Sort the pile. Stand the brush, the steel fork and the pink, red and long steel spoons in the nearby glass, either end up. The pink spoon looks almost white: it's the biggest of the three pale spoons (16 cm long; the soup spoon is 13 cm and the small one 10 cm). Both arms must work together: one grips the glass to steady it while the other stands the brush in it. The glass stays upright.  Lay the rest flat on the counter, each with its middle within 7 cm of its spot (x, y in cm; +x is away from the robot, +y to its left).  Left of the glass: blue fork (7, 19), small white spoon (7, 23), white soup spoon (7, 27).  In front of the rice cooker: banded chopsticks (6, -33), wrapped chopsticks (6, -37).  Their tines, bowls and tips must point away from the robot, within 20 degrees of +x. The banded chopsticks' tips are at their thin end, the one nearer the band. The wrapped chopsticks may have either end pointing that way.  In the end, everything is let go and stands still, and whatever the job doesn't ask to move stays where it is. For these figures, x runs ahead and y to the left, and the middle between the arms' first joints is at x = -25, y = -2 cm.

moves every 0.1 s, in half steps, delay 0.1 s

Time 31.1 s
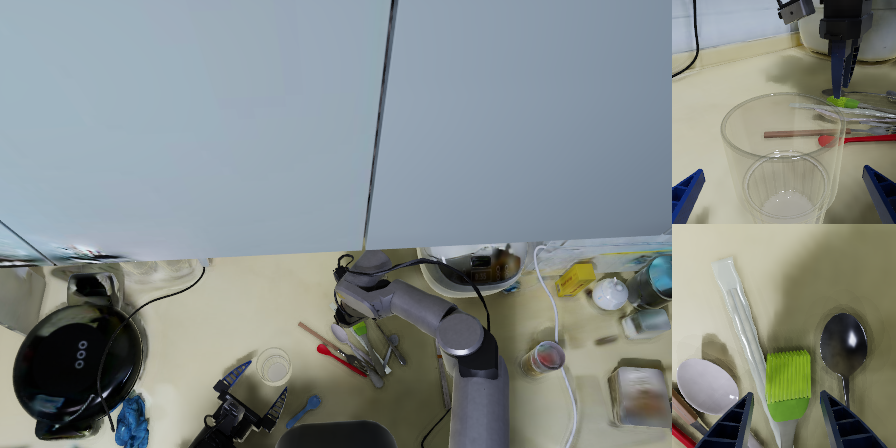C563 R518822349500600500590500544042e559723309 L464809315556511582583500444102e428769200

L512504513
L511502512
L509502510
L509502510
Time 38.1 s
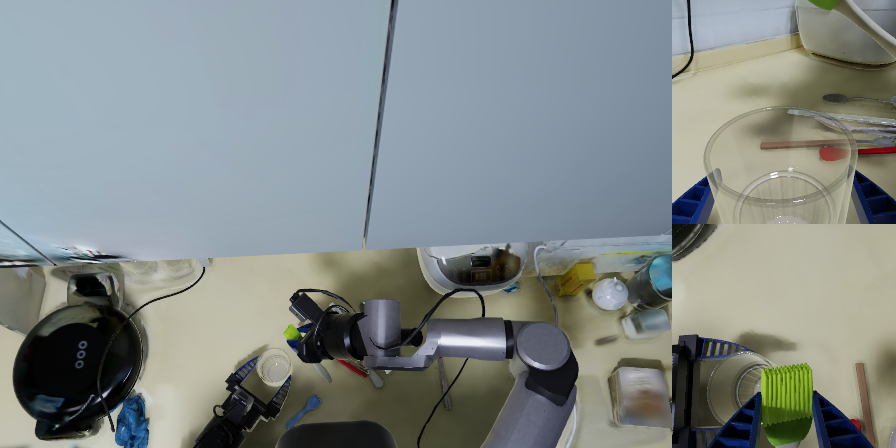C563 R478780329437575521554522581031e586711303 L468810320556511582582500443080e425771204

R453450471516480527490
R454450473516480527490
R460454475516480527490
R460456480516482527490
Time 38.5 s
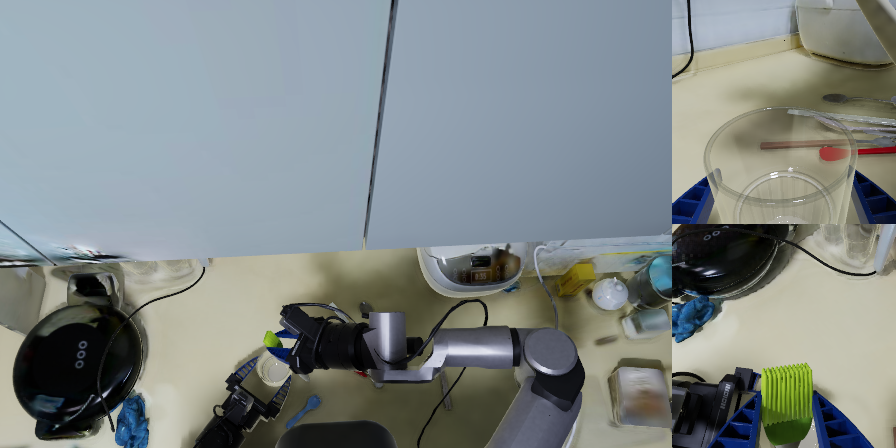C563 R469771323422560519539521590031e589713301 L468810320556511582582500443080e425771204

R468466482516482527490
R471470481515480529490
R488488492514482526490
R499500502515482524490
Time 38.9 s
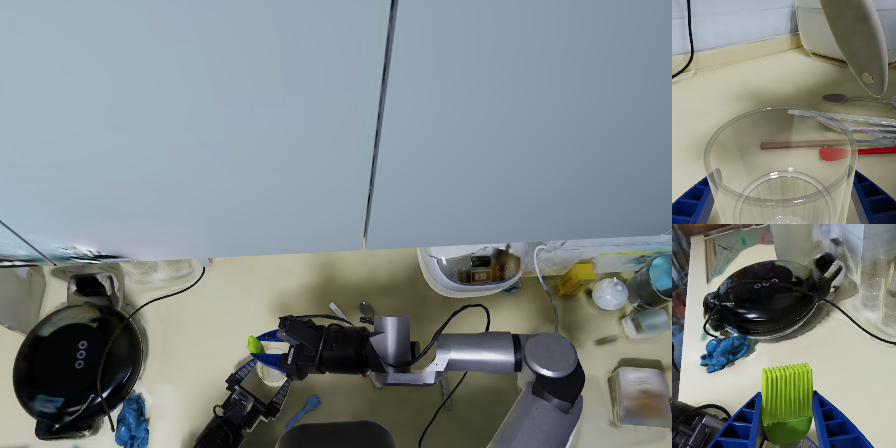C563 R461761318408537511518514597031e590716300 L468810320556511582582500443080e425771204

R504506508517482525490
R504508506519482524490
R502510501509490512490
R501508503
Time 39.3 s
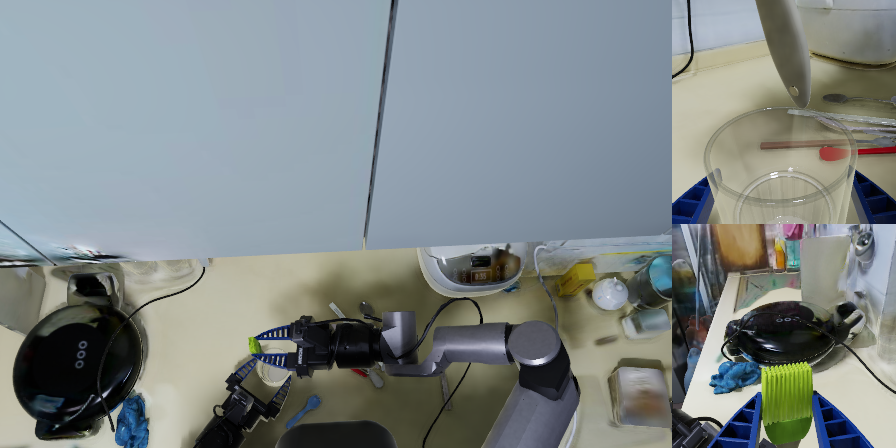C563 R462760319402519503504505600031e587710302 L468810320556511582582500443080e425771204

hold
hold
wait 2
R498510499508498501490
R498522499515496501490
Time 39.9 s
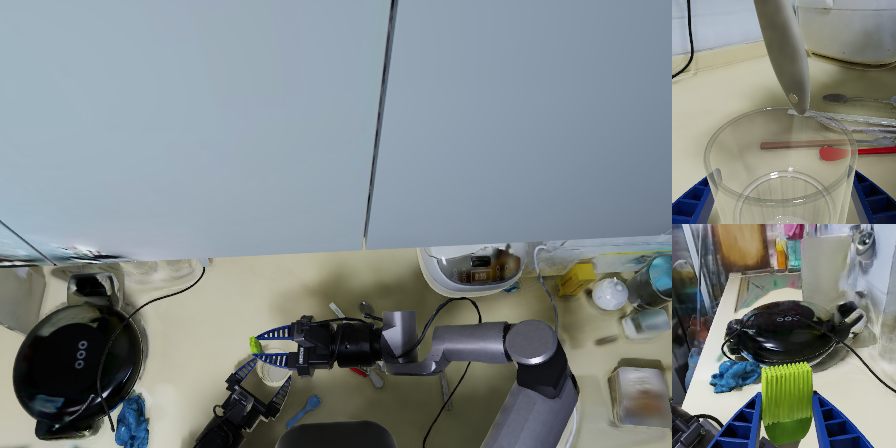C563 R462762319402518502503504600031e586711303 L468810320556511582582500443080e425771204

R500530500508498501490
R499530502
R500532500
R500532500
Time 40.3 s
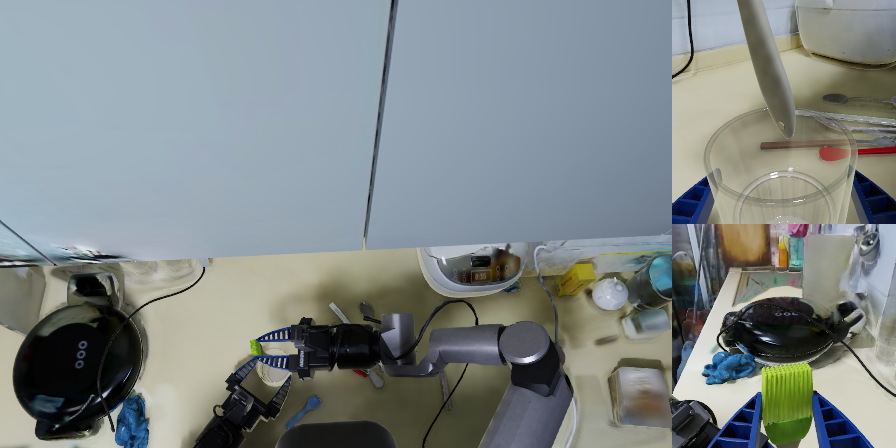C563 R462767319402518502501499600031e585715303 L468810320556511582582500443080e425771204

R500532500
R500530500
R501530498e500530494
R501530498e500530494
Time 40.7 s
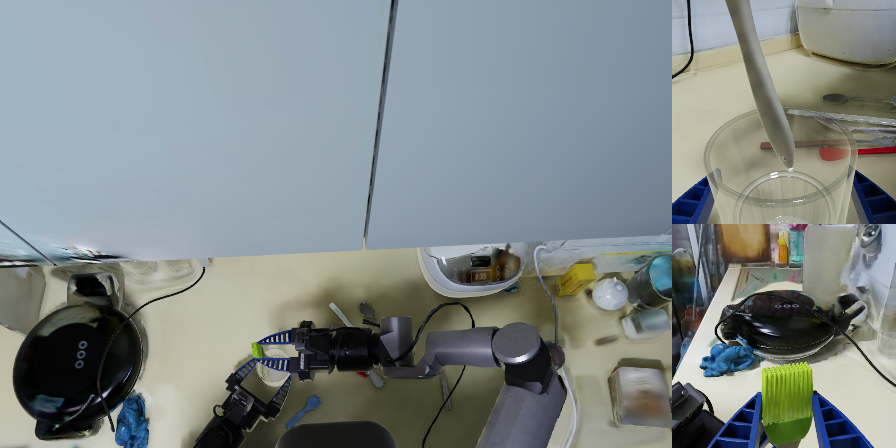C563 R461772319402518502502499600031e584718303 L468810320556511582582500443080e425771204

R501518503
R499514502
R500518500
R501522498
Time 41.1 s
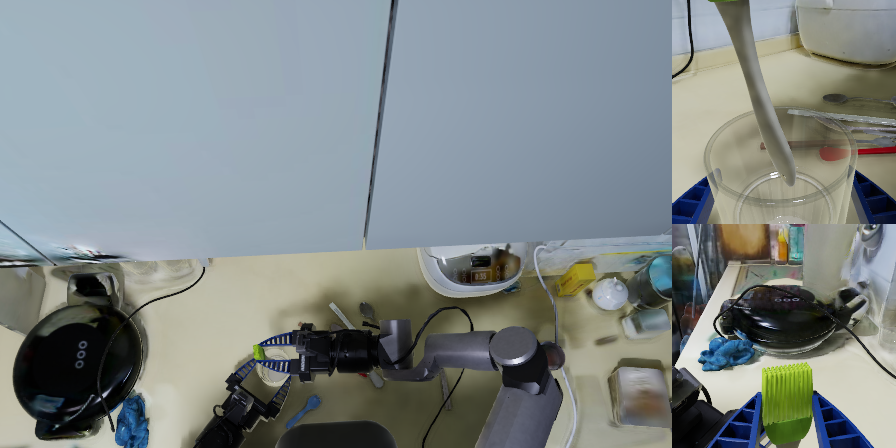C563 R462777319402518502502499600031e583723302 L468810320556511582582500443080e425771204

R500522500
R500518500
R500516500
R501516498
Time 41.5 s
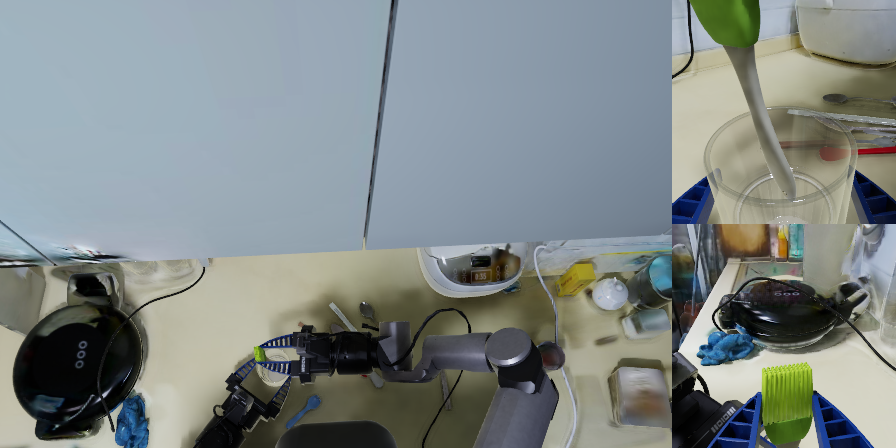C563 R462781319402518502502499600031e582725302 L468810320556511582582500443080e425771204

R501514498
R501514498
R500512500
R500510500
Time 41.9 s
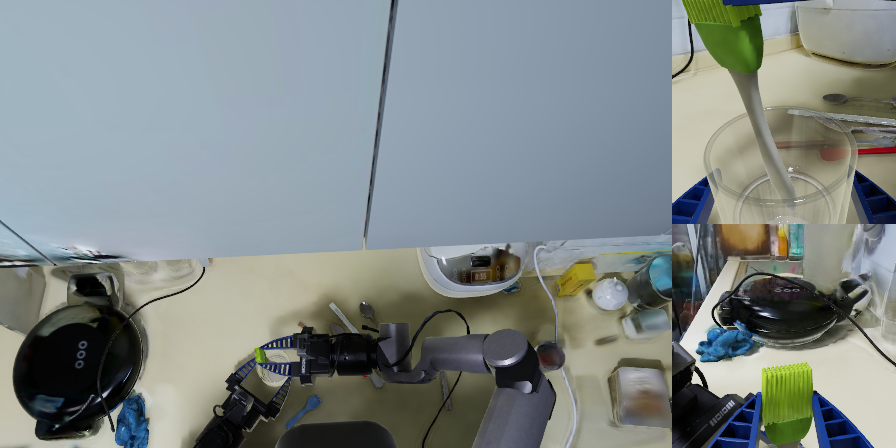C563 R462783319402518502502499600031e581727302 L468810320556511582582500443080e425771204

R500508500e505514493
R501510498e505516493
R501508503
R499508502
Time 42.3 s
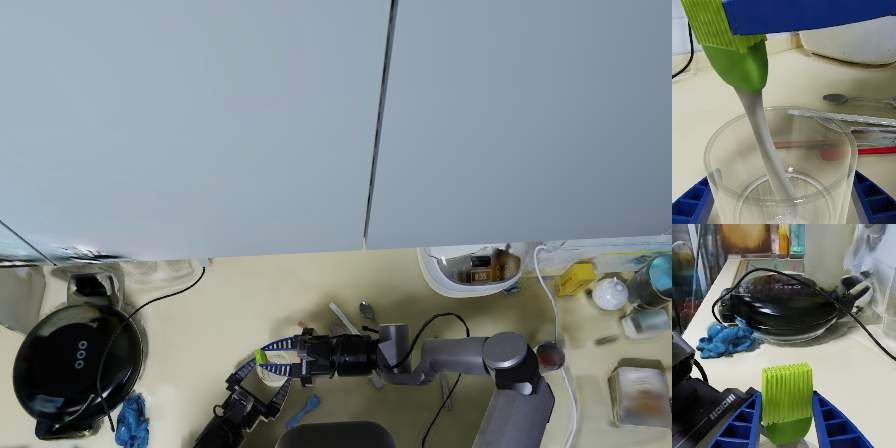C563 R462785319402518502501499600031e582729301 L468810320556511582582500443080e425771204

R497506501
R500508500
R501508498
R501510498
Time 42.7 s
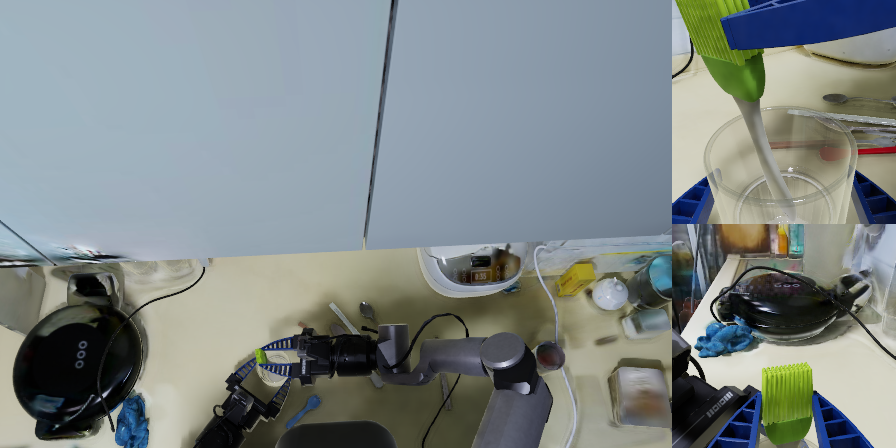C563 R462786319402518502502499600031e581730301 L468810320556511582582500443080e425771204

R500510500
R500508500
R501506498
hold
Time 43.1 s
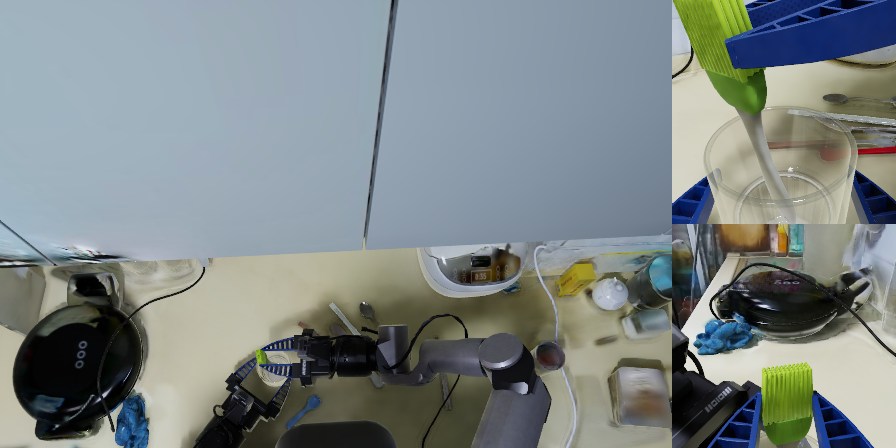C563 R462788319402518502502499600031e581731301 L468810320556511582582500443080e425771204

hold
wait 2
R500500500500500500514
R500500500500500500512
R500500500500500500509
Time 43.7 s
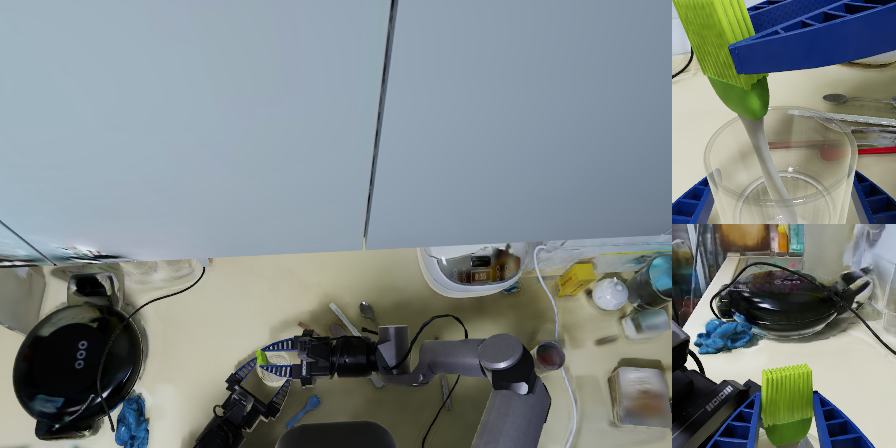C563 R462788319402518502502499600032e581731301 L468810320556511582582500443080e425771204

hold
hold
hold
R533478503
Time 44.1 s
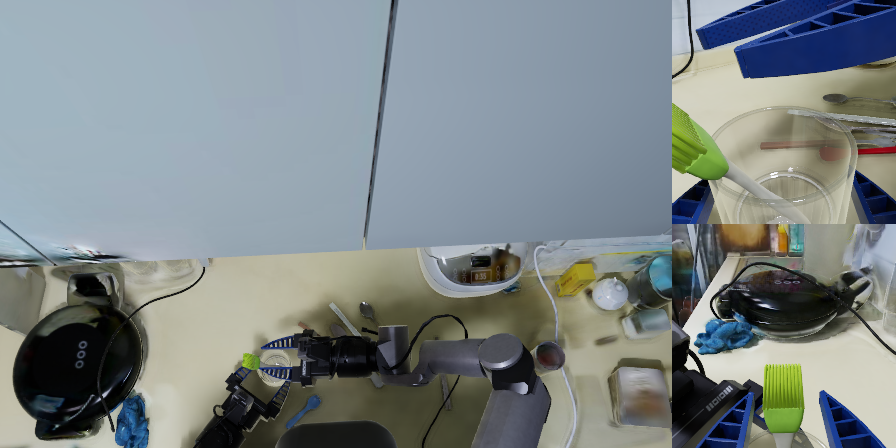C563 R462788319402518502502499600041e581731301 L468810320556511582582500443080e425771204

R566456504
R583446510496508486500
R584446508492512474500
R572446506492512469500
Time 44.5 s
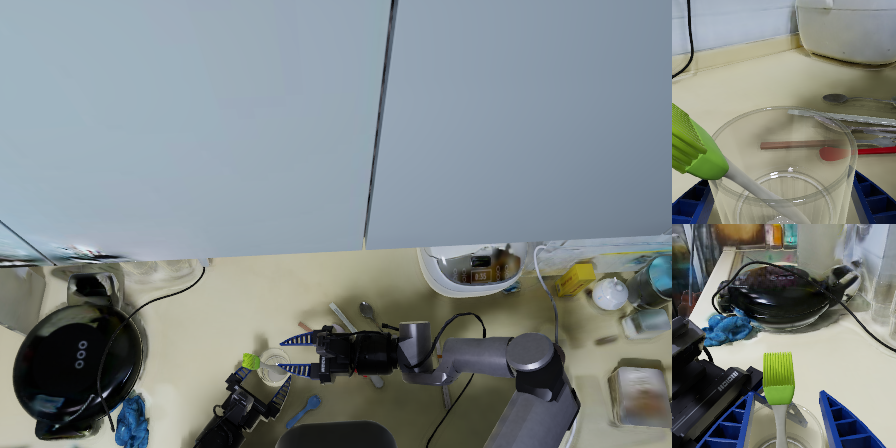C563 R473782320403522504504501600041e590721299 L468810320556511582582500443080e425771204

R561454507494514470500
R531470502497508484500e522444480
R508488501
hold
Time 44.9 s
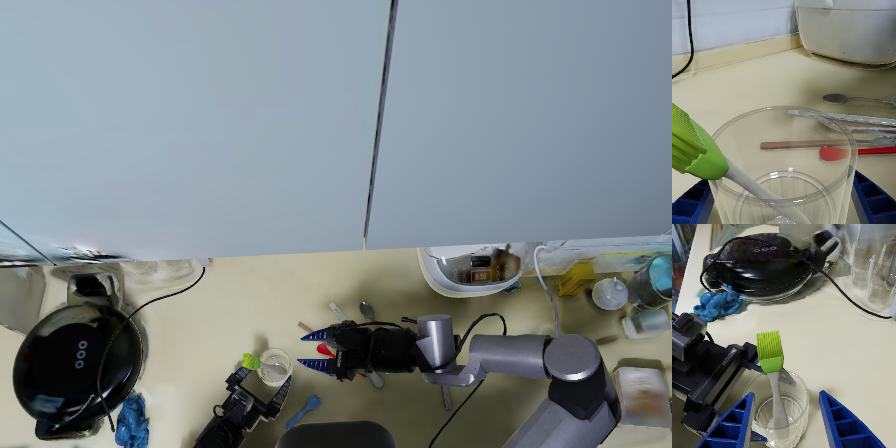C563 R484774320409540509512505599041e598702294 L468810320556511582582500443080e425771204

hold
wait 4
R500506506501502498500e497498503
R501524528501506492500e485502512
R500550555498512480500e472508524
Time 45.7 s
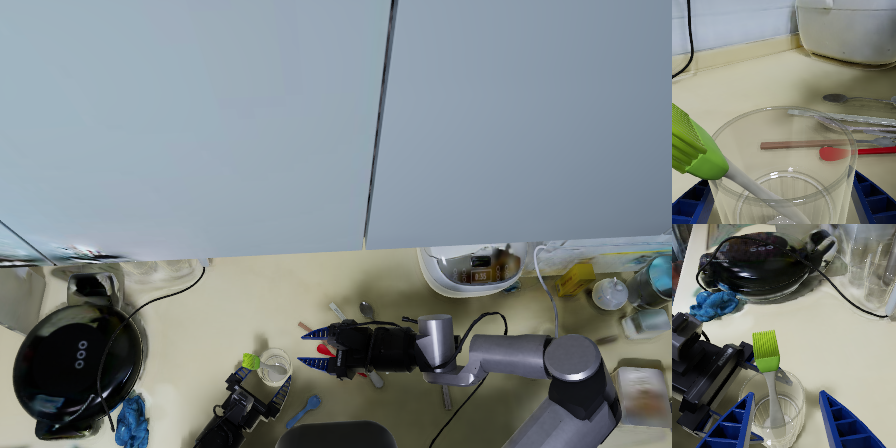C563 R485775322409541511514504599041e597702295 L468810320556511582582500443080e425771204

R500572578497520473500e458514534
R498582589499522468500e446518540
R504594586496522463500e434520543
R506594580493524459500e424522541
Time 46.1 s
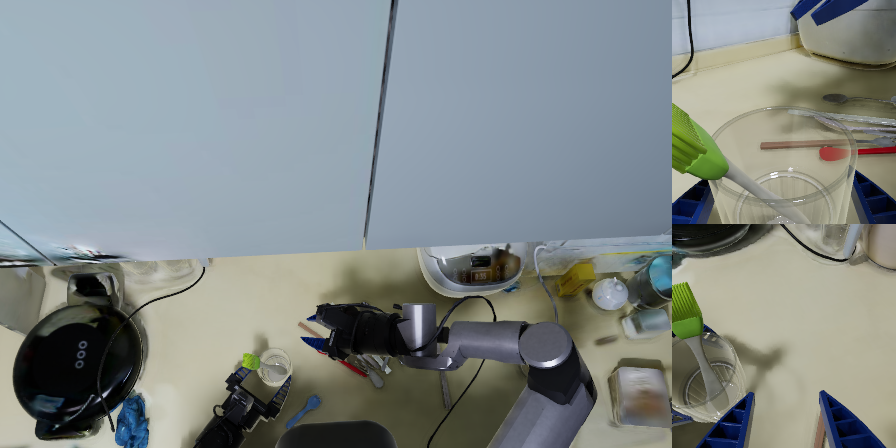C563 R486791338423560522530502595041e588705301 L468810320556511582582500443080e425771204

R510594567490524456500e416524538
R509586546486520457500e411522535
R509576522483518458500e410522528
R506562502482516460500e412520520
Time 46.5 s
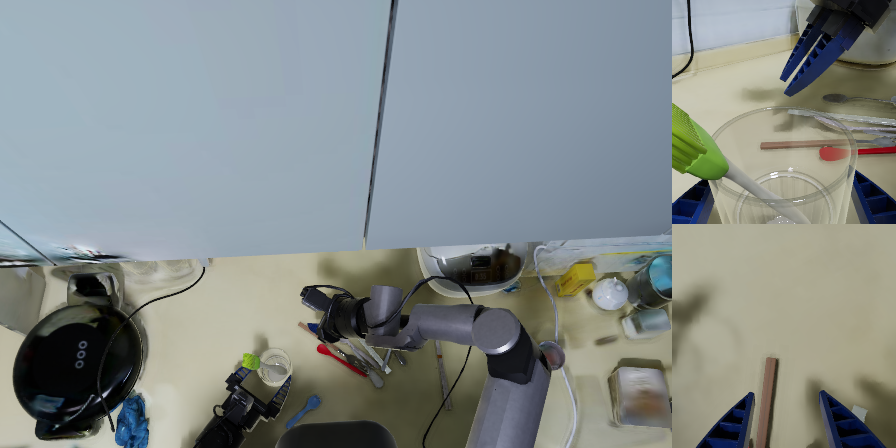C563 R490811350451583526546499589041e572710308 L468810320556511582582500443080e425771204

R502548484481512464500e417518513
R497536473481508470500e425516508
R494524470483506477500e437512503
R493514472487504483500e453508500
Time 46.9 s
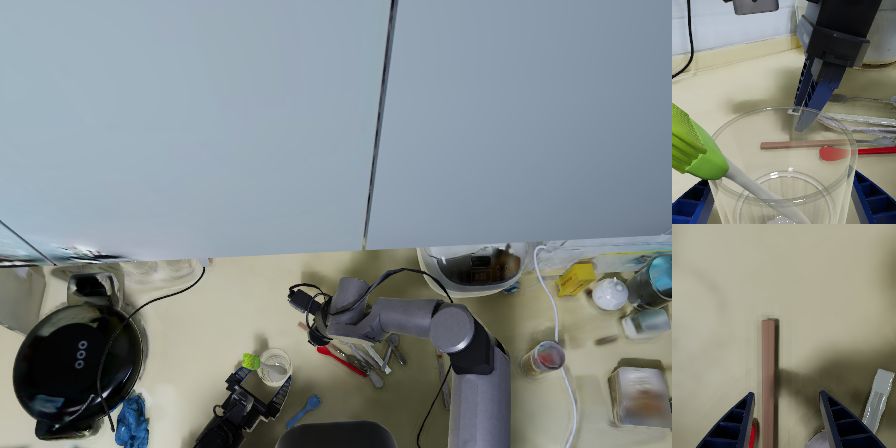C563 R492821346474595517553499585041e557714311 L468810320556511582582500443080e425771204

R493506483493500489500e470504500
R496500494e487502500
hold
hold
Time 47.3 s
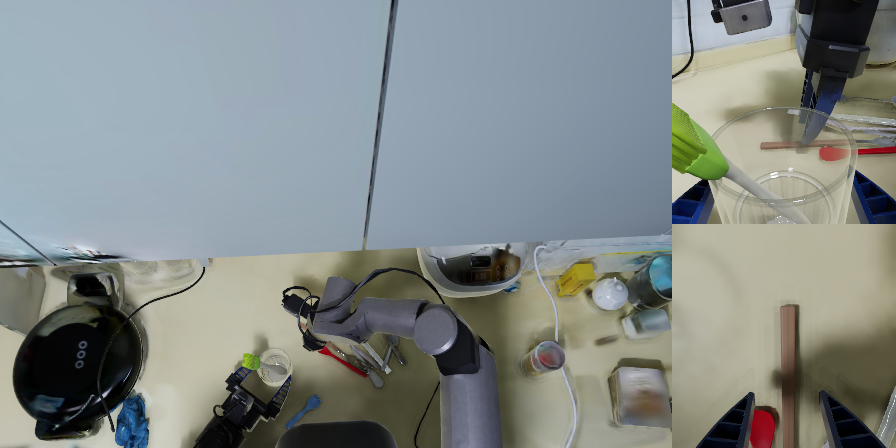C563 R491823342483598511554500584041e551715311 L468810320556511582582500443080e425771204

hold
hold
R497502501500500500483
R497506501500502500483
R499508497499502502491
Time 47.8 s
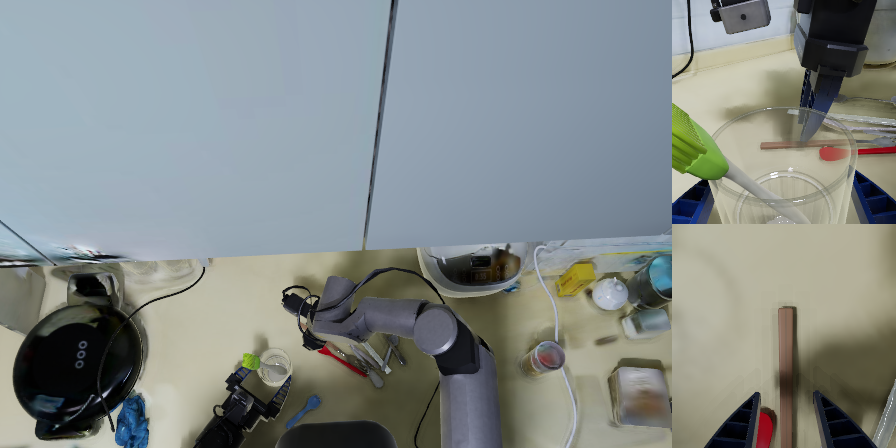C563 R491823343483598512554499584034e551715311 L468810320556511582582500443080e425771204

R499510497e510522497
R501510498e508524496
R499510497
R502508501500502500500
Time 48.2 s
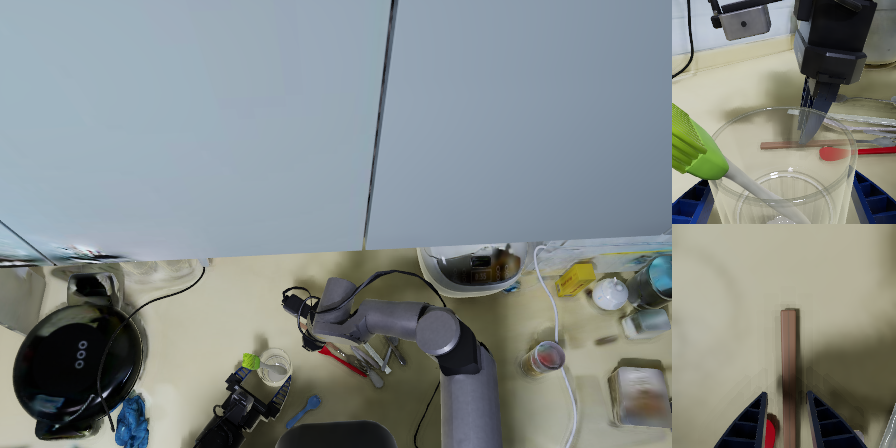C563 R491824342482598512555500584025e552718311 L468810320556511582582500443080e425771204

R500508500
R499510497
R499510497498502499500
R501510498
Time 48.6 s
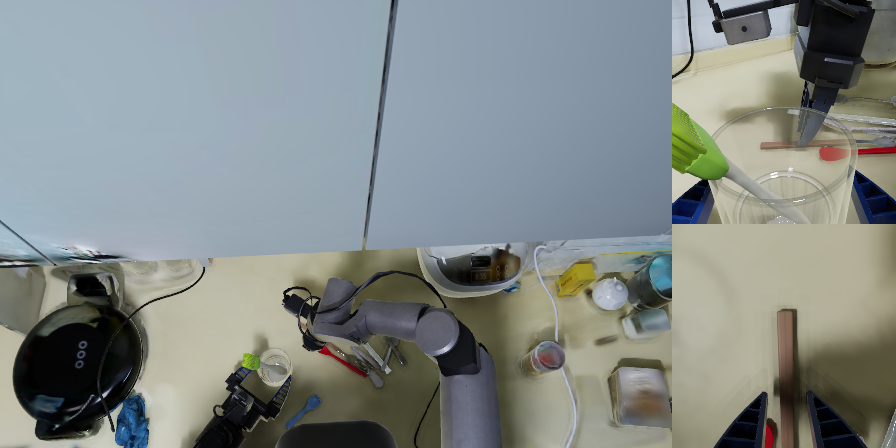C563 R491825343482598512556500583025e552719311 L468810320556511582582500443080e425771204

R501510498e503518497
R499510496e506520496
R498510495499502502500
R499510497
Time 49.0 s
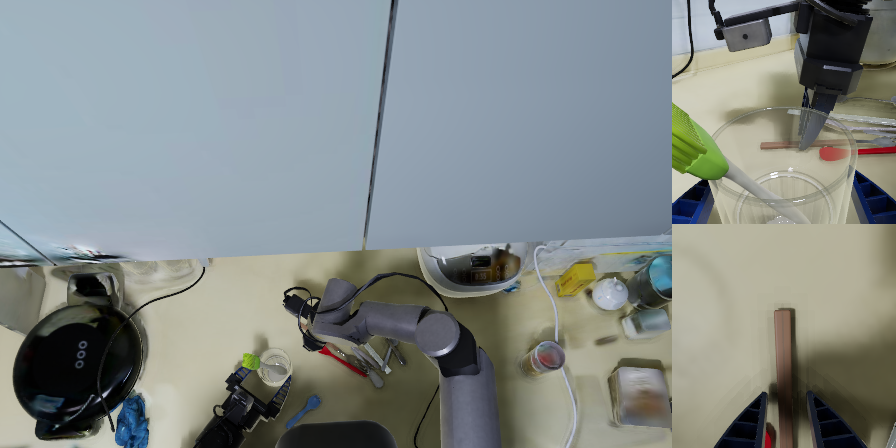C563 R491827343483598512556500583025e552722310 L468810320556511582582500443080e425771204

R499510497
R499506497
hold
hold
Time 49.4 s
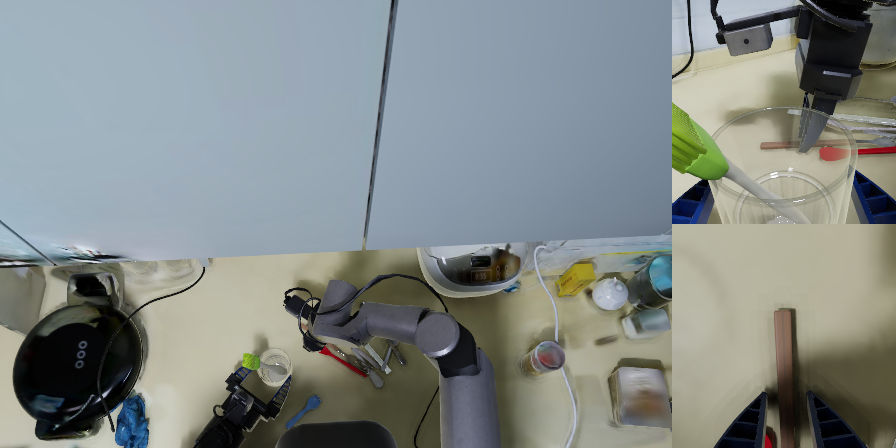C563 R491828343483598512557500582025e552723310 L468810320556511582582500443080e425771204

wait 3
R499500497500502500476
R498500499500502500476
R500500500500500500490
R500500500500500500492
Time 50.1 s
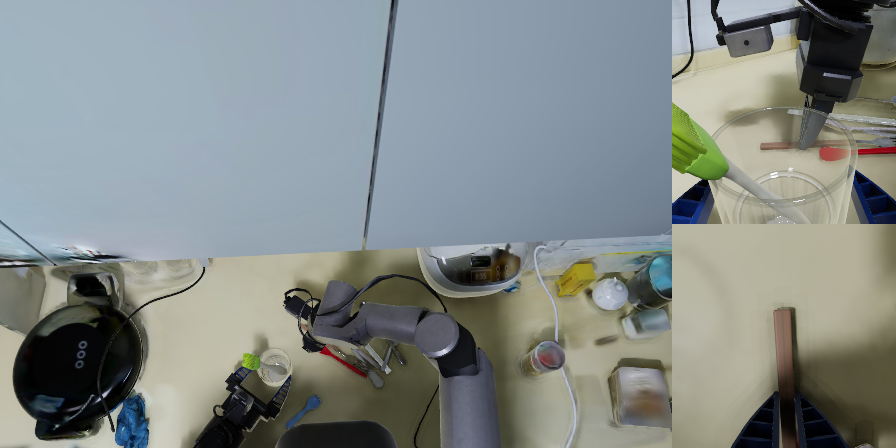C563 R491828342483598512558500582009e552723310 L468810320556511582582500443080e425771204

R500500500500500500492
R500500500500500500492
R500470500
R500440500
R483416494505494515492
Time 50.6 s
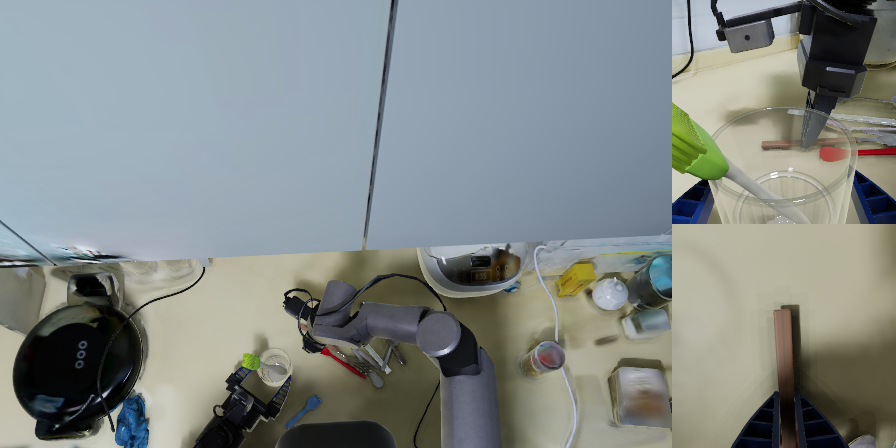C563 R491825342483598511558501582009e554720310 L468810320556511582582500443080e425771204

R464408481509490529492
R462410470510488533492
R462412470511488534492
R464414470511490534492
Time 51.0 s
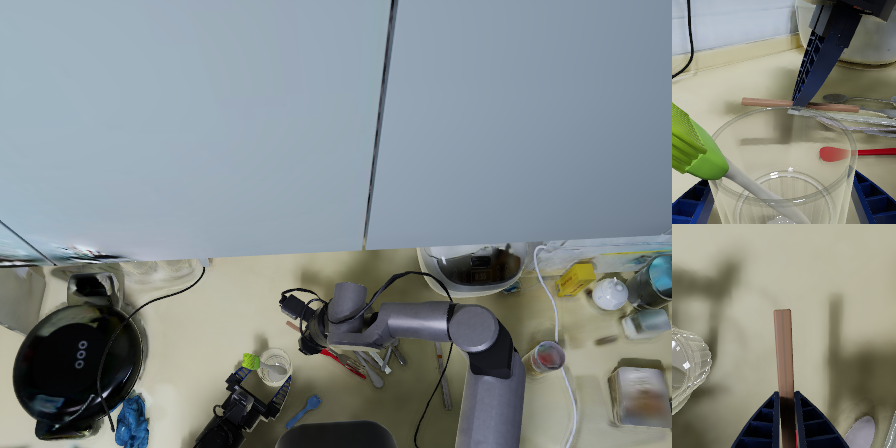C563 R485810338467593515552505585009e564712310 L468810320556511582582500443080e425771204

R464416470510490533492
R466418471510488533492
R467422473510488533492
R469424474510490533492
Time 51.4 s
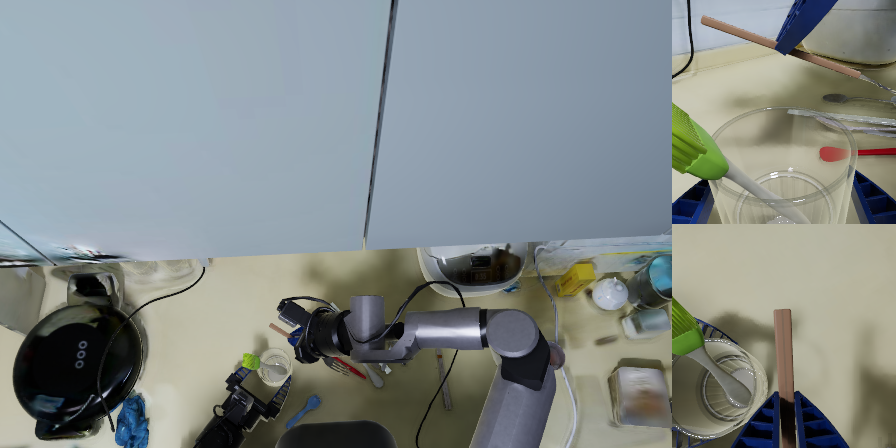C563 R476791331441579518542510590009e577707307 L468810320556511582582500443080e425771204

R471426475510490533492
R471430473510490533492
R473432475510490533492
R474436476510490533492
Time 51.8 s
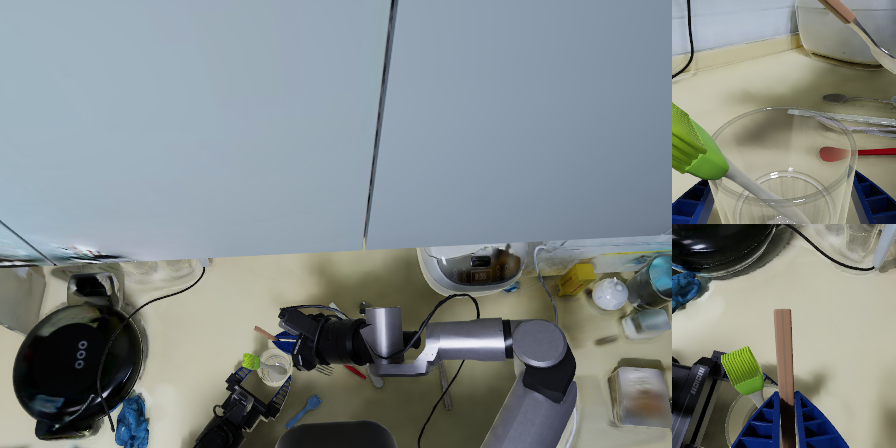C563 R470777327425563518533512594009e585708303 L468810320556511582582500443080e425771204

R478438479510490533492
R479444480507490534492
R480446484510490533492
R483456488510492533492
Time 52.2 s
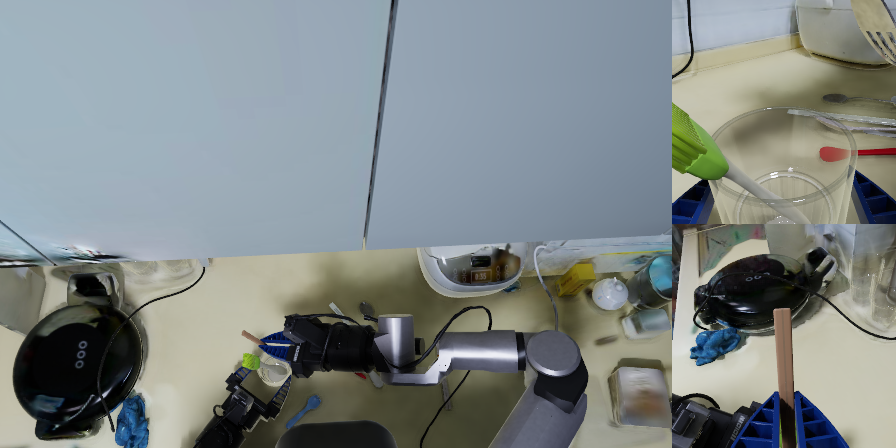C563 R464763321409538514520512597009e592714299 L468810320556511582582500443080e425771204

R486462491510492533492
R493482495508490532492
R499494502510490533492
R503508503508490531492
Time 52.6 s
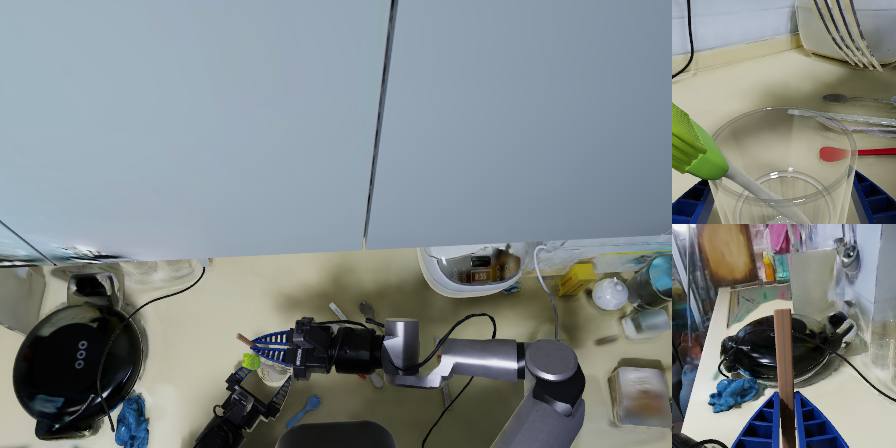C563 R461755318401512508509508599009e593721297 L468810320556511582582500443080e425771204

R501508503508490531492
R501508504505496517492
R502508505
hold
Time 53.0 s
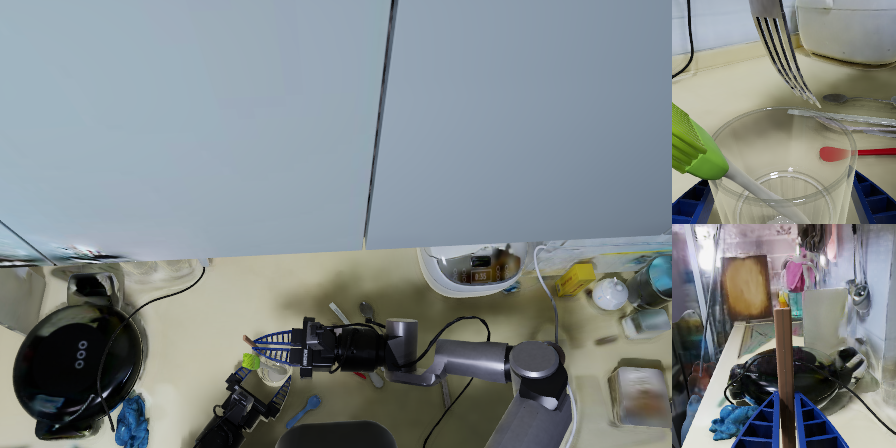C563 R462756318400496503503505600009e590728297 L468810320556511582582500443080e425771204

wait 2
R501510503501500503492
R499522502500500506492
R500522500
R500522500
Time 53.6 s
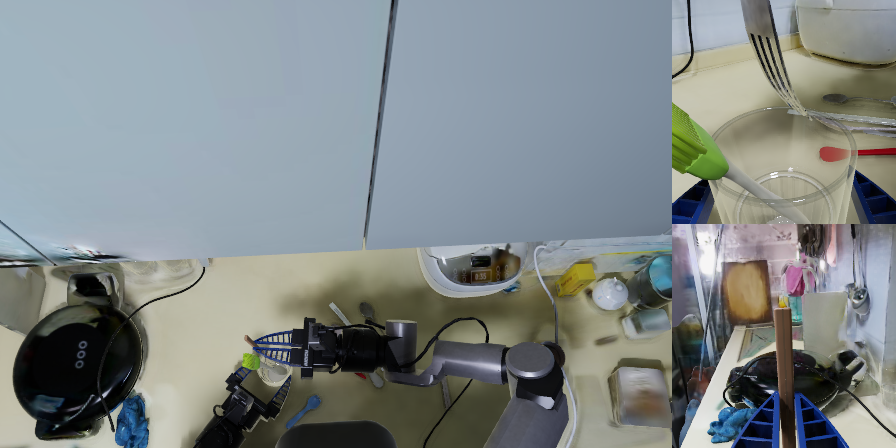C563 R462758319400493503503505600009e589730297 L468810320556511582582500443080e425771204

R500526500
R498534499
R498532499
R500530500
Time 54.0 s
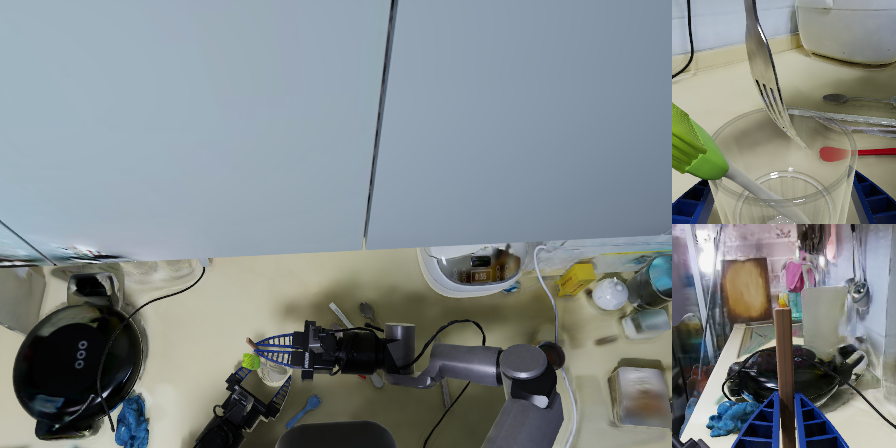C563 R462763319400493503503505600009e588732297 L468810320556511582582500443080e425771204

R501530498
R501530498
R498524499
R498522499
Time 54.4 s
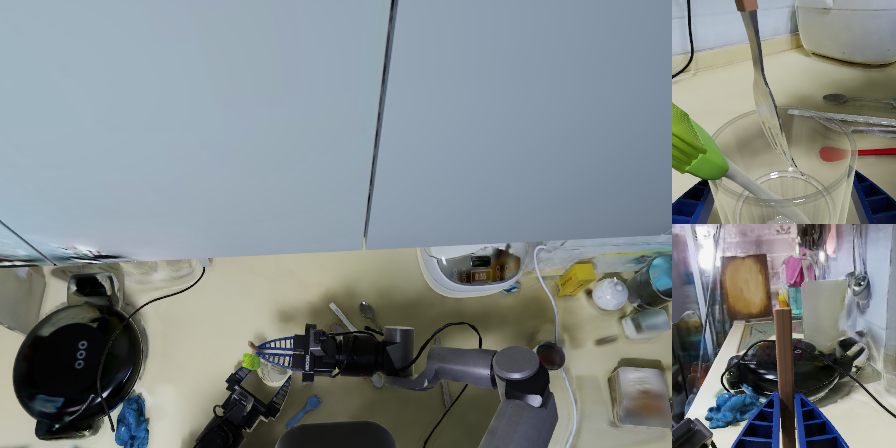C563 R462769319400493503503505600009e586736296 L468810320556511582582500443080e425771204

R500522500
R500522500
R500520500
R499516497
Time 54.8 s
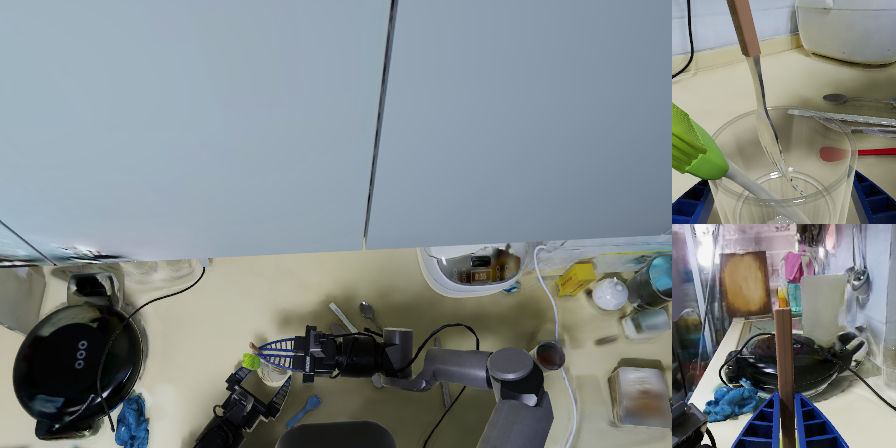C563 R462773319400493503503505600009e584738296 L468810320556511582582500443080e425771204

R499516497
R499514497
R500514500
R500512500
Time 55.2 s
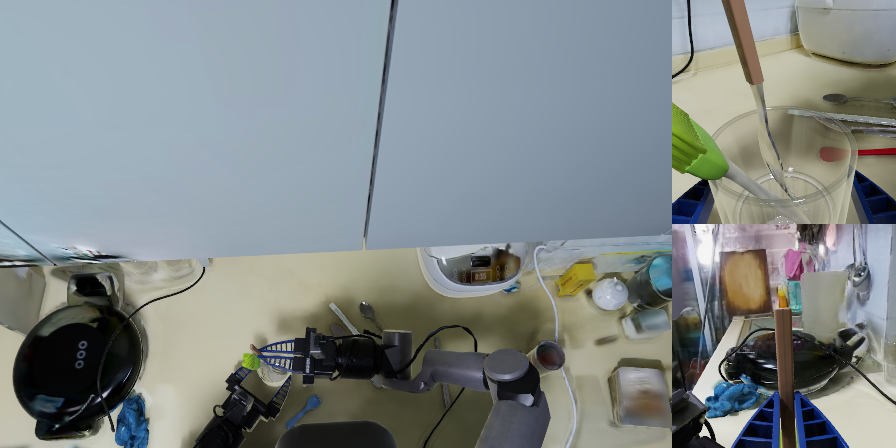C563 R462775319400493503503505600009e583739296 L468810320556511582582500443080e425771204

R500510500
R499510497
R499510497
R499510497
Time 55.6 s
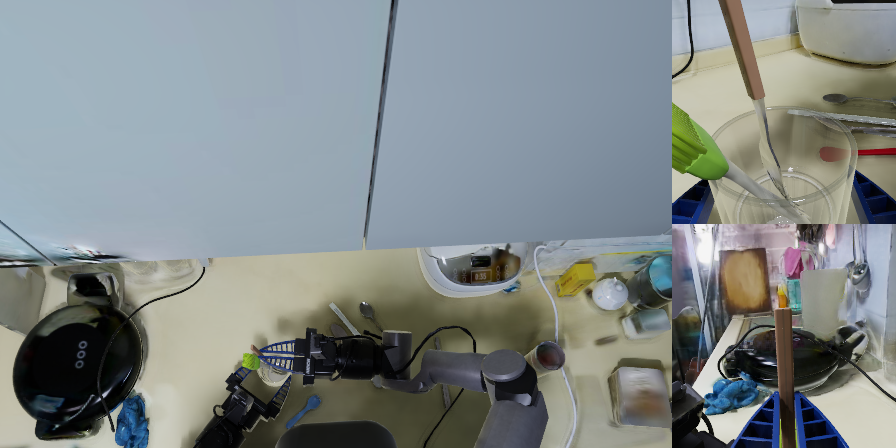C563 R462777319400493503503505600009e582740296 L468810320556511582582500443080e425771204

R500508500
R500508500
R500510500
R499510497
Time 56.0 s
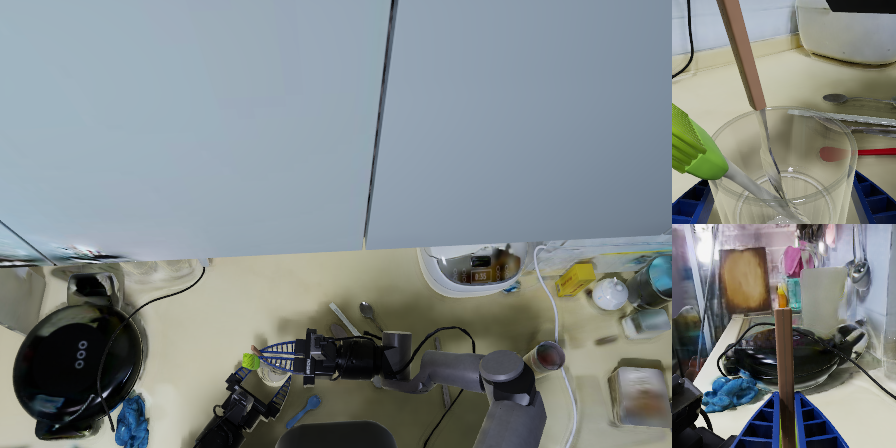C563 R462779319400493503503505600009e582741296 L468810320556511582582500443080e425771204

R499510497
R499510497
R499510497
R499506497
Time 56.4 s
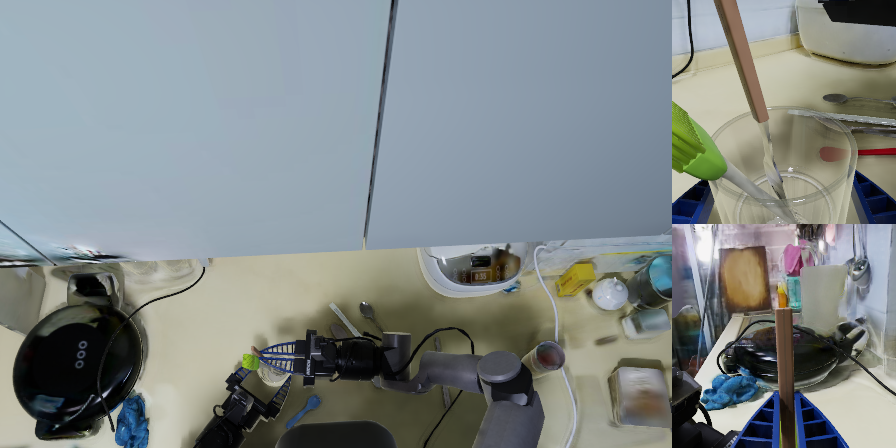C563 R462780319400493503503505600009e581742295 L468810320556511582582500443080e425771204

hold
hold
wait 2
R500502500500500500516
R500502500500500500516
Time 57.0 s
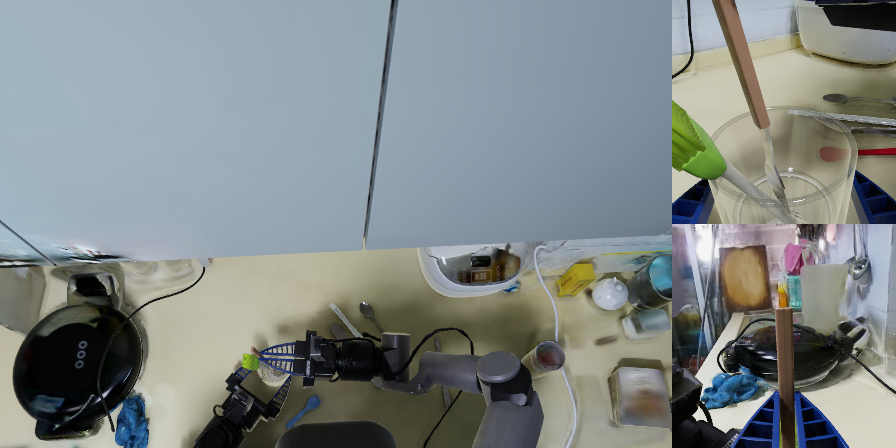C563 R462781319400493503503505600011e581742295 L468810320556511582582500443080e425771204

R500500500500500500512
hold
hold
hold
